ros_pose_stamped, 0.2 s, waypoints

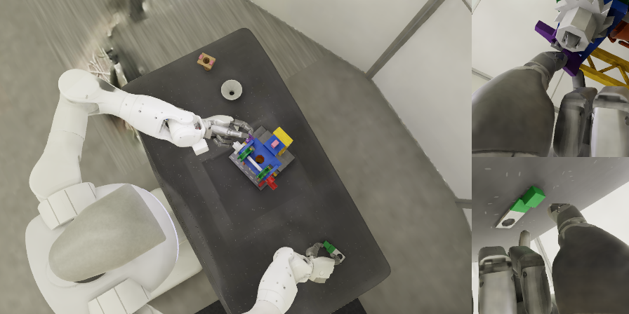R 597 -384 55, 42 12 -90, -30 95 -2, 38, tips -51 -74 197, -47 -118 196, -23 -77 97, -4 -81 91, 15 -88 82. L 539 103 267, 52 -83 18, 51 13 -85, 18, tips -42 84 195, -41 110 194, -21 75 100, -1 76 94, 18 83 84. Camera 385 -87 1322, 8 14 -99, 87 -50 0
right_pose: {position: {x: 0.5968, y: -0.3841, z: 0.0555}, orientation: {x: -0.152, y: 0.963, z: 0.027, w: 0.223}}
right_gripper: {position: 0.0380}
right_thumb: {thumb_x: -0.0507, thumb_y: -0.0737, thumb_z: 0.1969}
right_index: {index_x: -0.0465, index_y: -0.1184, index_z: 0.1959}
right_middle: {middle_x: -0.0231, middle_y: -0.0774, middle_z: 0.0967}
right_ring: {ring_x: -0.0036, ring_y: -0.0805, ring_z: 0.0908}
right_little: {little_x: 0.0155, little_y: -0.0877, little_z: 0.0820}
left_pose: {position: {x: 0.5386, y: 0.1032, z: 0.2669}, orientation: {x: -0.010, y: 0.639, z: -0.658, w: 0.398}}
left_gripper: {position: 0.0177}
left_thumb: {thumb_x: -0.0416, thumb_y: 0.0839, thumb_z: 0.1949}
left_index: {index_x: -0.0407, index_y: 0.1102, index_z: 0.1942}
left_middle: {middle_x: -0.0206, middle_y: 0.0754, middle_z: 0.1005}
left_ring: {ring_x: -0.0010, ring_y: 0.0761, ring_z: 0.0942}
left_little: {little_x: 0.0182, little_y: 0.0828, little_z: 0.0845}

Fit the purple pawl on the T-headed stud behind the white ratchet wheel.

right_pose: {position: {x: 0.5961, y: -0.3838, z: 0.0558}, orientation: {x: -0.154, y: 0.963, z: 0.027, w: 0.221}}
right_gripper: {position: 0.0400}
right_thumb: {thumb_x: -0.0506, thumb_y: -0.0739, thumb_z: 0.1969}
right_index: {index_x: -0.0464, index_y: -0.1181, index_z: 0.1958}
left_pose: {position: {x: 0.5419, y: 0.1043, z: 0.2699}, orientation: {x: 0.054, y: 0.614, z: -0.645, w: 0.451}}
left_gripper: {position: 0.0000}
left_thumb: {thumb_x: -0.0417, thumb_y: 0.0838, thumb_z: 0.1949}
left_index: {index_x: -0.0407, index_y: 0.1100, index_z: 0.1942}
